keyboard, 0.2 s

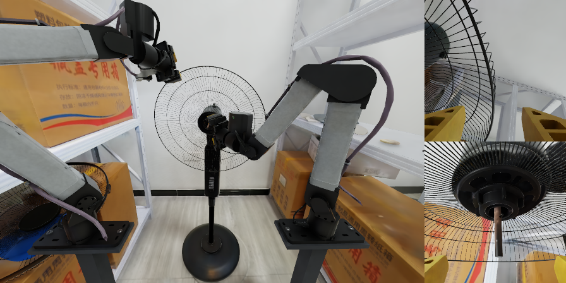R 6 163 631, -45 -2 90, 22 97 13, 82. L -132 -69 603, 28 8 96, -25 -96 15, 44. Camera 1127, 0 32 95, 100 -2 0

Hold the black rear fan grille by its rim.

R> a3 r1 w8 j2 x1 L> d4 r1 w2 q1 l2 x1
